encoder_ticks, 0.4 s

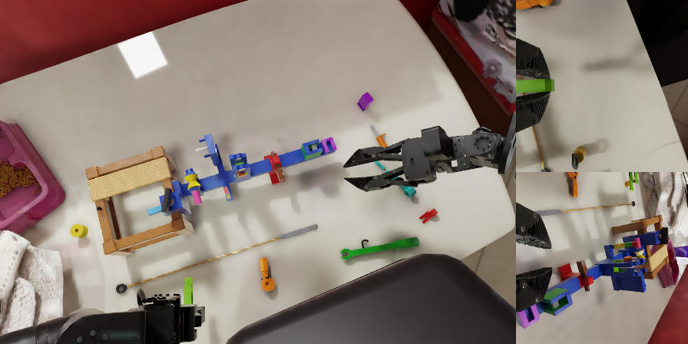R joints -25 -82 78 -104 -38 -21 23, 288 -217 161, 26 78 -57, 95 -32 0, 24. L joints -77 64 -134 -140 -62 -13 -63, 130 195 116, 0 0 -100, 31 95 0, 16. Camera 168 29 942, 23 -8 -97, -33 -94 0
1760,1117,2937,864,1613,1811,2305,24,1167,2780,529,461,1341,1900,1336,16

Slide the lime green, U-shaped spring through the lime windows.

1760,1117,2937,864,1613,1811,2305,25,1188,2683,595,478,1441,1996,1288,0
